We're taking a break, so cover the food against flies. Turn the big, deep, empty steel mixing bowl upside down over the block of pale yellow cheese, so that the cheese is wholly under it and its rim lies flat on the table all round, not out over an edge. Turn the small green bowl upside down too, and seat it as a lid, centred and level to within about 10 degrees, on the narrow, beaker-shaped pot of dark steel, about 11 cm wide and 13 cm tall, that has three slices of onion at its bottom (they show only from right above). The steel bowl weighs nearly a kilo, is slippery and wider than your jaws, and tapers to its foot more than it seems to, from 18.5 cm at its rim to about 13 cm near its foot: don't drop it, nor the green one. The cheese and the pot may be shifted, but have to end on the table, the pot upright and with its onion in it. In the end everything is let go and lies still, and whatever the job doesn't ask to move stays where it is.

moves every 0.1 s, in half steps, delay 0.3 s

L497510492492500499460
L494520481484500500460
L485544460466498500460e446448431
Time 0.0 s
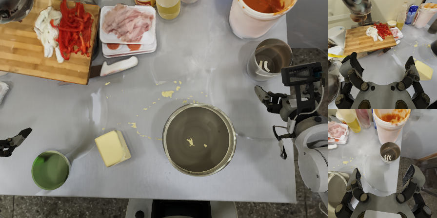C581 R560657292488559580599498517121e606668191 L390652270537527589592502461121e410674162

L478562445452498500460e427424415
L476576433443500503470
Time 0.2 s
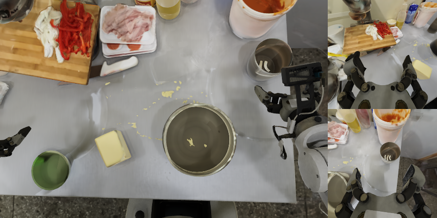C581 R560657292488559580599498517121e606668191 L390653269538530588592500461099e409673160

L474578431441498501485
L474574433444498499500e439410457
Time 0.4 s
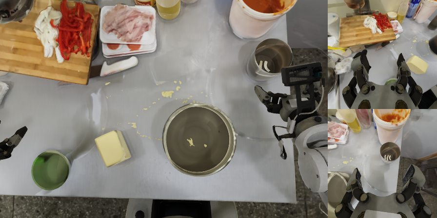C581 R560657292488559580599498517121e606668191 L388658264537542583592494462071e403667154

L474572433444498499500e436402464
L472578426439498501500
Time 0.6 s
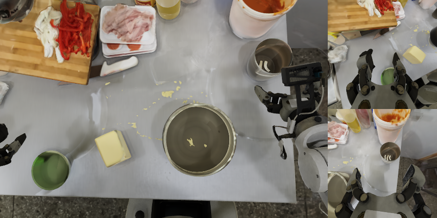C581 R560657292488559580599498517121e606668191 L385668255536562569593484466049e395657147

L474576429442498499500
L476572433444498499500e450420512
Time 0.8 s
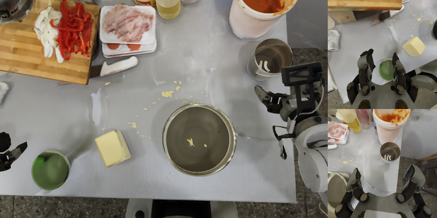C581 R560657292488559580599498517121e606668191 L383673250536571560593479469049e390651145

L477568435446498500500e449414520
L482552450460500499500
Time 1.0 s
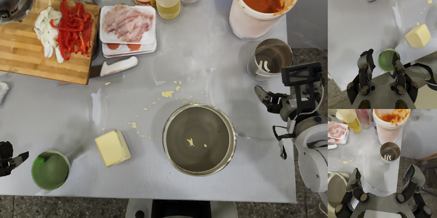C581 R560657292488559580599498517121e606668191 L381681243536583544593473475049e385643144

L488536466474500499500
L494516483488500501500e487470511
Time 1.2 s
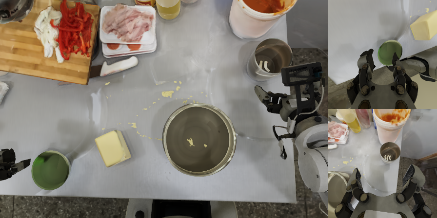C581 R560657292488559580599498517121e606668191 L378687236536589527593468481049e380636145

L499506494e492476503
hold
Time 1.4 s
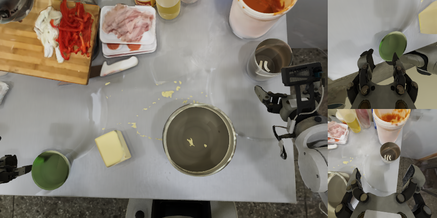C581 R560657292488559580599498517121e606668191 L377692232536592516593466485049e377631147

hold
hold
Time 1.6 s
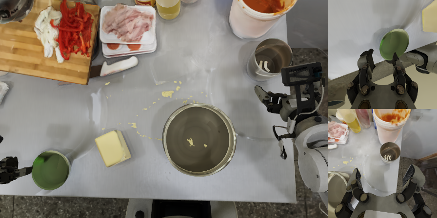C581 R560657292488559580599498517121e606668191 L376693231536592513593466487049e376628148

hold
L504508498
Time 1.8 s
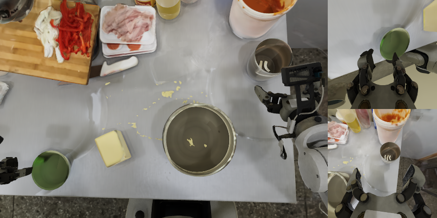C581 R560657292488559580599498517121e606668191 L376693230536593512593466487049e376627148

L508516497
L515534494498500498500e494474501
L519546492e490466503
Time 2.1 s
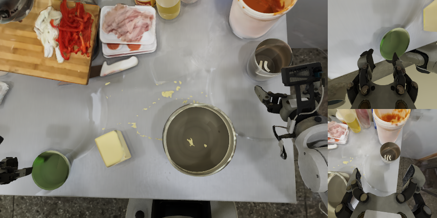C581 R560657292488559580599498517121e606668191 L376694230536593513593466487049e376627148

L514550487
L507548489
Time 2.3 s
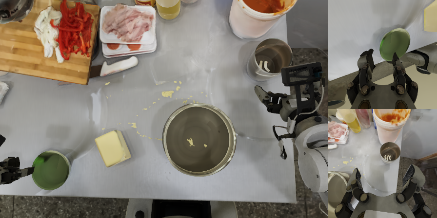C581 R560657292488559580599498517121e606668191 L377696231536592513593466487049e376627148

L505532495
L502520496e493484509
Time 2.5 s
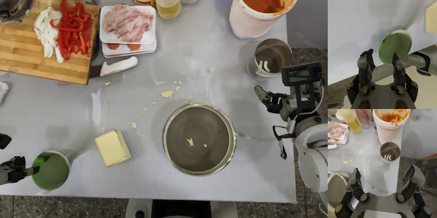C581 R560657292488559580599498517121e606668191 L379700230537592513593465487049e375624149

L500510500500498500460e493484507
L498506496498500502460
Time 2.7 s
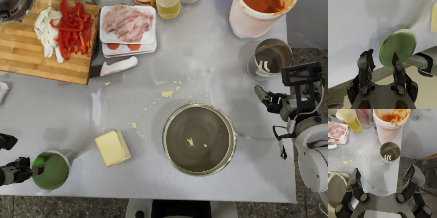C581 R560657292488559580599498517121e606668191 L380705229537592512593465487049e374623149

L498502500498500500464
L498500500500500500482
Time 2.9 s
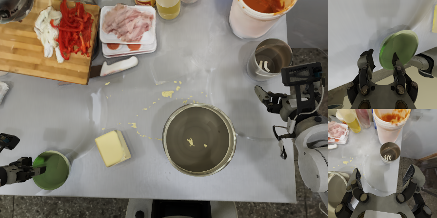C581 R560657292488559580599498517121e606668191 L380706230537592513593465487043e374622150

hold
hold
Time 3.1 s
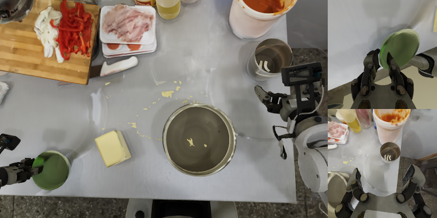C581 R560657292488559580599498517121e606668191 L380706229537592512593465487011e374621150

hold
hold
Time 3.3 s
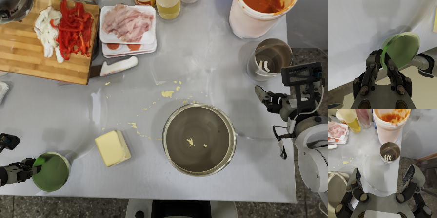C581 R560657292488559580599498517121e606668191 L380706229537592512593465487005e374621150

hold
hold
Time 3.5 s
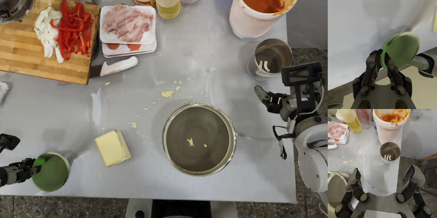C581 R560657292488559580599498517121e606668191 L380706229537592512593465487005e374621150

hold
L502486500
L502472500
R496490498500496504500e528474501 L521446510510504497496
R492482497499492508500e536466502 L536426518517510496496
R494466497497486510500 L565414530529518493496e514492469
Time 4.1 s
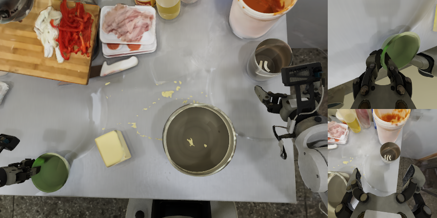C581 R560657292488559580599498517121e607667191 L380705229536592512593465487005e374621149

R488456497496482518500 L586410538539524490496e516494468
R486446498497482522500e519476512 L600414538542528489496
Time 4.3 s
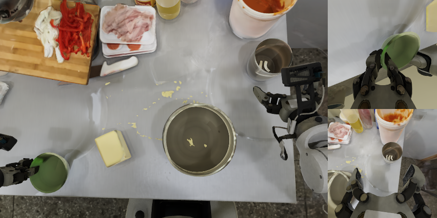C581 R559656291484559579598501519121e608665191 L383699230538591515592465483005e375622147

R482446496497480524500e525468513 L606416542544528487496
R490444497496482520500 L610416545546528485496
